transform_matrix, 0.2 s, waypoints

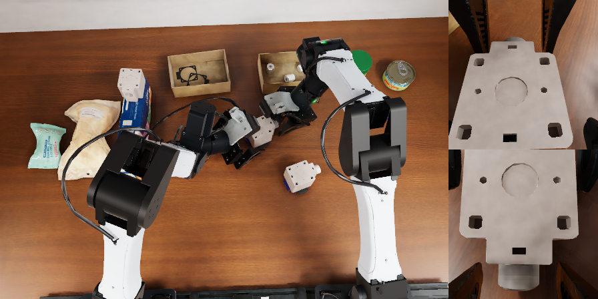R 425 -103 28, -25 48 -84, 92 39 -5, 52. L 393 -37 29, 31 -81 -50, -93 -38 2, 89. Camera 19 37 900, 36 0 -93, -3 -100 -1
right matrix: -0.307 0.919 -0.248 0.425 0.785 0.392 0.480 -0.103 0.538 -0.048 -0.842 0.028; gripper: 0.052
left matrix: 0.207 -0.927 0.314 0.393 -0.456 -0.375 -0.807 -0.037 0.866 0.024 -0.500 0.029; gripper: 0.089

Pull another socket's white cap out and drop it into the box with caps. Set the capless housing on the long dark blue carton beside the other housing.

right matrix: -0.328 0.920 -0.215 0.424 0.782 0.392 0.486 -0.102 0.531 -0.009 -0.847 0.043
left matrix: 0.214 -0.915 0.341 0.402 -0.443 -0.402 -0.802 -0.044 0.871 0.021 -0.491 0.037; gripper: 0.090
